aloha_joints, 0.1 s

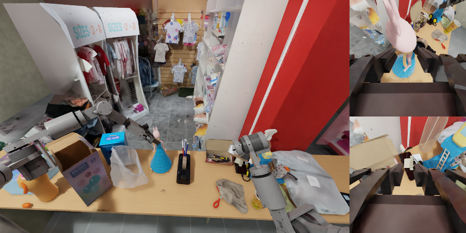R joints 123 -96 -88 -97 -32 102 40, 629 -376 151, 49 -41 -77, -58 -81 6, 23. L joints 29 67 -40 -65 -85 59 18, 705 107 206, 11 -68 -73, -88 -41 24, 45. Torso joints 59. Base. Camera 101 1 814, 81 0 -58, 0 -100 0
[0.508, 1.175, -0.699, -1.137, -1.478, 1.027, 0.314, 0.61, 2.144, -1.669, -1.537, -1.689, -0.558, 1.783, 0.699, 0.30, 0.059, 0.000, 0.000, 0.000]

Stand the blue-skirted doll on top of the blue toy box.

[0.507, 1.176, -0.699, -1.135, -1.480, 1.026, 0.316, 0.00, 2.144, -1.669, -1.537, -1.689, -0.558, 1.783, 0.699, 0.32, 0.059, 0.000, 0.000, 0.000]
